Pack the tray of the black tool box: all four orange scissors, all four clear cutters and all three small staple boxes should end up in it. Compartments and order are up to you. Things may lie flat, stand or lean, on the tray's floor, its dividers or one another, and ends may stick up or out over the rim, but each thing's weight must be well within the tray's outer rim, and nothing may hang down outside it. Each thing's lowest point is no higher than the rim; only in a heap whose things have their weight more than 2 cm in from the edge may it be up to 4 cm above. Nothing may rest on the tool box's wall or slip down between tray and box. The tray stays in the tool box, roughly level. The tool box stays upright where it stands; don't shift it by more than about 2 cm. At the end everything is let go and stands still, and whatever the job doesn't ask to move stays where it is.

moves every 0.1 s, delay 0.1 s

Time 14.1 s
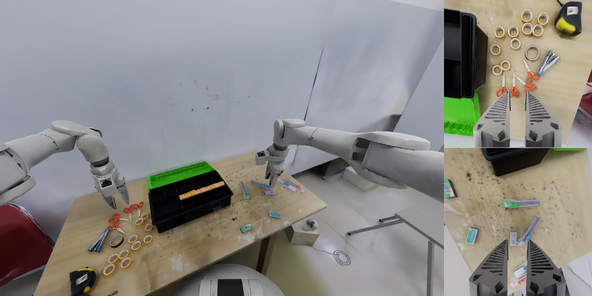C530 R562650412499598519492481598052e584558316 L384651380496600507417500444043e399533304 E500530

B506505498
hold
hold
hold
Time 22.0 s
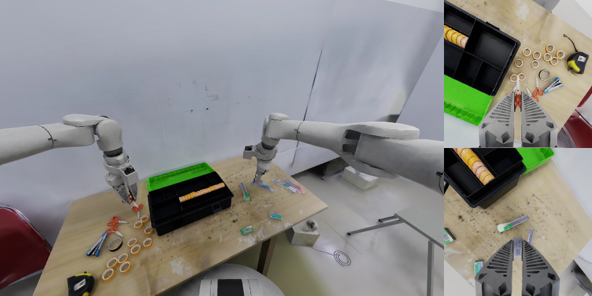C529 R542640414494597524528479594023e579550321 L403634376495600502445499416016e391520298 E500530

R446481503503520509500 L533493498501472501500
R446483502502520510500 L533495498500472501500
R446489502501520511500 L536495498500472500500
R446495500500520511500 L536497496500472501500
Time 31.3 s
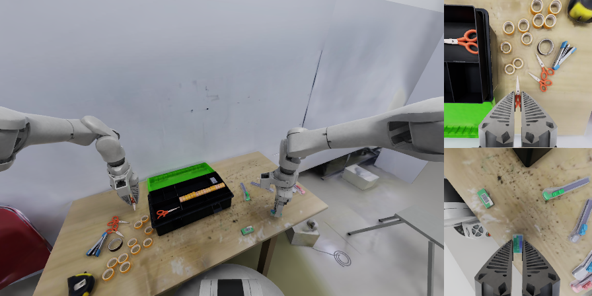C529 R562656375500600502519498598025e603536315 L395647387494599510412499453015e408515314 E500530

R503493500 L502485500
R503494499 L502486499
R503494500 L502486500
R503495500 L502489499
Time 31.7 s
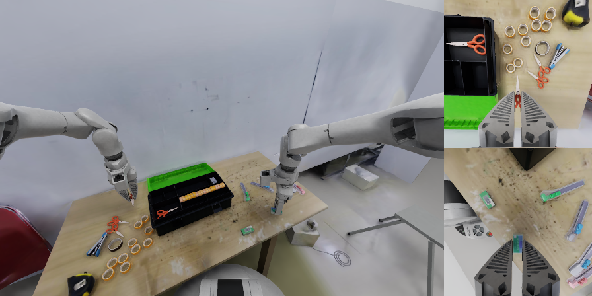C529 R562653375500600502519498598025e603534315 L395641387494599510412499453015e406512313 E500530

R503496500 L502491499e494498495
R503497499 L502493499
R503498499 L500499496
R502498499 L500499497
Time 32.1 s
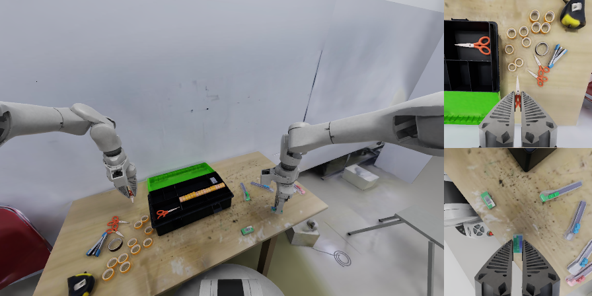C529 R562652375500600502519498598025e604533315 L395638387494599511412500453015e405510311 E500530

R502498500 L501496498
R503498500 L501494499
R503497500 L502494500
R503498500 L503496500
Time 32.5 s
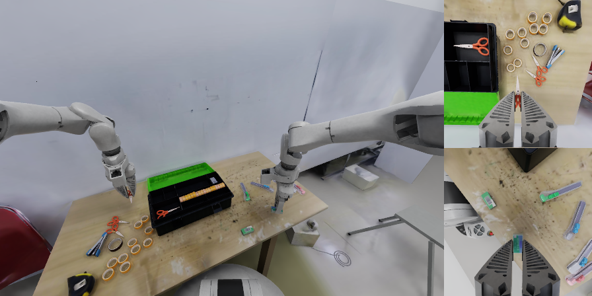C529 R562651375500600502519498598025e604533315 L395637387494599510412499453015e404510311 E500530

R502499500 L503498500
R503500499 L503499500
R503500499 L503499500
R502500500 L503499500
R503500500 L503499500
R502500500 L502499500
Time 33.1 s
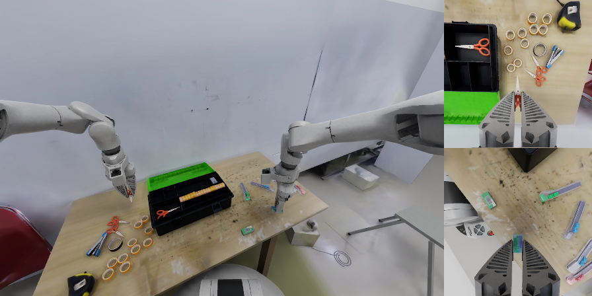C529 R563651375501600502519498598025e604532315 L395636387494599510412499453015e404509311 E500530

hold
hold
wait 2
R495497503500502501500 L503496500500497499500
R490495506501504501500 L507491499500493499500
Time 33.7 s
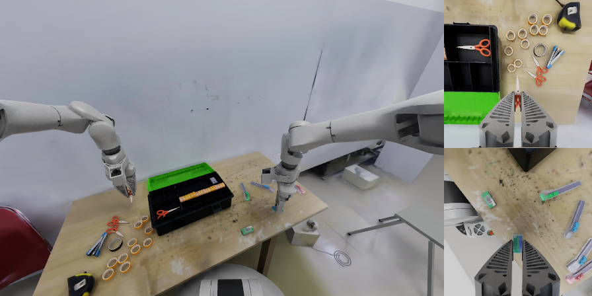C529 R563651375501600502520498598025e603532315 L396636386495599510412500453015e403509310 E500530

R476488515504508502500 L513490498500485500500
R467484520505511503500 L518492495500479500500
R458480524506515504500 L521495493499476499500
R453478527507517504500 L522497493499474499500
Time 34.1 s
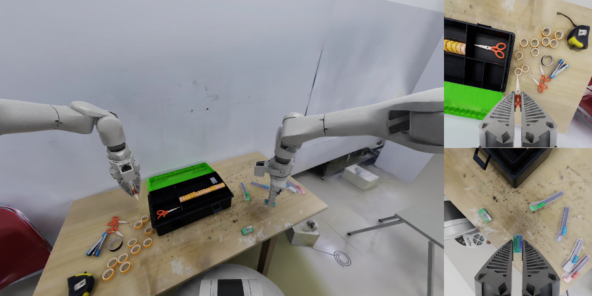C529 R552644382497600508533494594025e599533318 L403632384494600508424501434015e400507307 E500530

R451479526507518505500 L524498493499472500500
R451480525506518505500 L525499492500472500500
R451485523505518506500 L526498493500472500500
R448488524505517507500 L526498492500472501500e510491508
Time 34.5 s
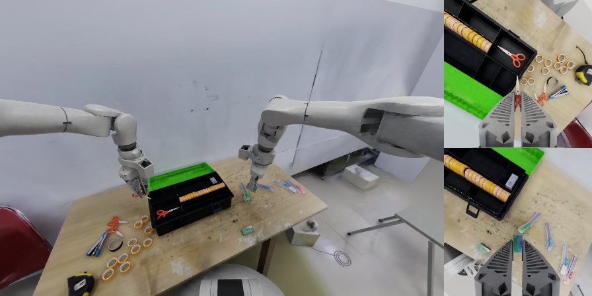C529 R532633395493598520557487581025e586539322 L413631381493600504455501411015e400505306 E500530

R446496524505518508500e457517505 L526498493500472501500e515490512
R444500524505518509500e457513503 L526496496500472502500
R442497531507518510500 L526497495500472502500
R443499530506518510500 L526500492500472502500
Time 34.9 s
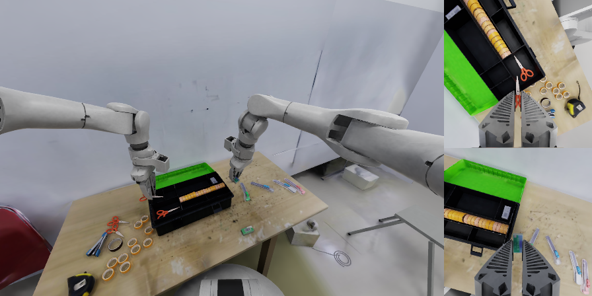C529 R512629406488594531577489563025e570545324 L424630377492600501494500400015e404502309 E500530

R450502523504515510500 L525503490499473502500
R456501519504512509500 L524504490499474503500
R468507515503509507500 L519513491499478503500
R474513512502507505500e481504496 L513521491499482503500
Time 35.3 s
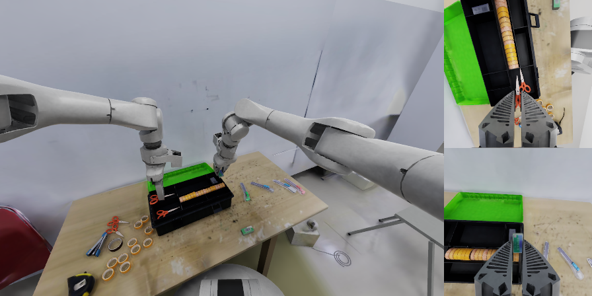C529 R494629416484590540589495546025e557549323 L436629374492600498530500405015e411504314 E500530

R486521508501505503500 L505531493499490502500e512518512
R492523505501502502500 L500538494499496501500e510518509
R497521502 L499530499
R498517501 L499524499
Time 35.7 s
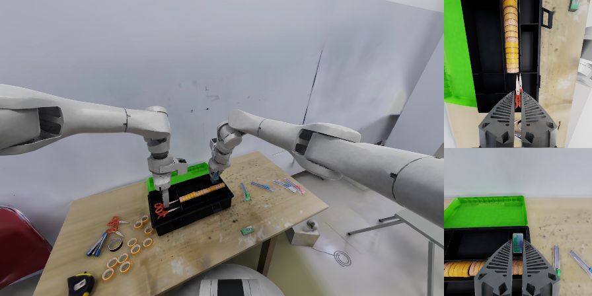C529 R489636418483589541591498541025e552551321 L439639373490599496543501410015e415510318 E500530

R498508501 L500514499
R499503501 L500506499
R499501502 L500502500
R500501502 L500502500
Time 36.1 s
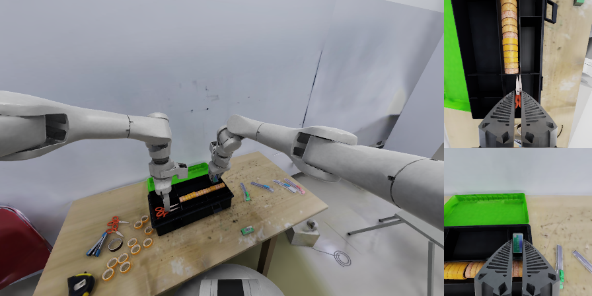C529 R489639418483589541591498541025e551552321 L439643372490599496543500410015e415512319 E500530

R500501502 L500502500
L500502500
R501500502
hold
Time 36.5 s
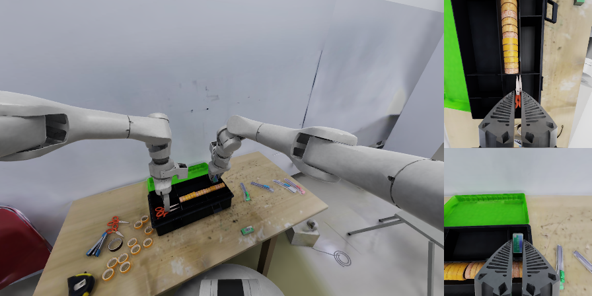C529 R489640418483589542591498541025e551552321 L438644372490599496543501410015e415513319 E500530

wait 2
R500500501500500500514 L500501500499501500514
R500500501500500500509 L500500500499501500513
R499500500500500500505 L498499502500500501509
L498499503
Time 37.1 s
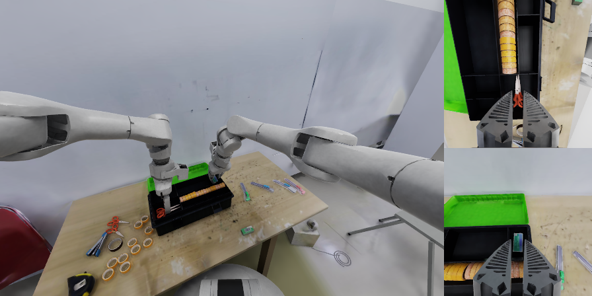C529 R489640418483589542591498541031e551552321 L439644371491599495542499409026e416513319 E500530

L498499502
hold
R501492498 L499495500
R501484496 L500490500
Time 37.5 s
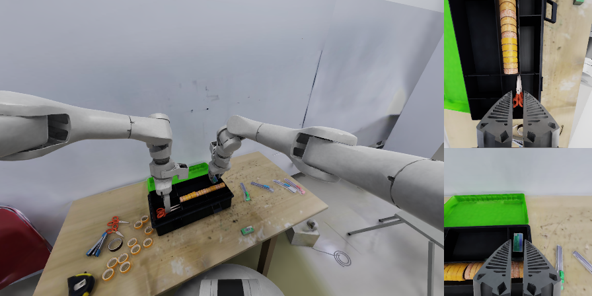C529 R489639418483589542591498541031e552552321 L439644372490599495542500409027e416512319 E500530

R505479489499497499500 L500480500
R509477484498495497500 L500473500
R516484478498488493500 L495473501500503499500
R520492473497482490500 L489476500500505499500
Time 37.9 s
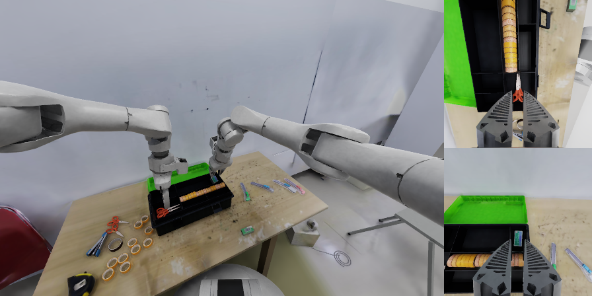C529 R491631414484590540589496546032e557551322 L439636372490599495542500409027e415507318 E500530

R526499468497478488505 L482485499500509498500e487479487
R527499466497476487505 L476493498500512498500e483483485
R528501465496475488505e530473508 L469496498501517497500
R528499466495475488500e530466508 L463498495500520496500
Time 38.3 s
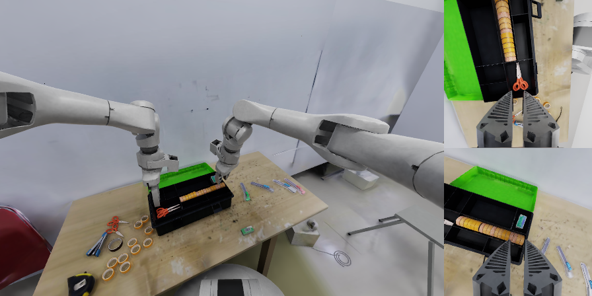C529 R500632399487594531569486571035e566546324 L429632370490599496528499404027e409501313 E500530

R528492472497476490505 L459500492500521496500
R525492470496476491500 L457501492500521496500
R527499467495475491500 L458508491500521496505
R524499469495474492500e524458500 L457515492500521496505
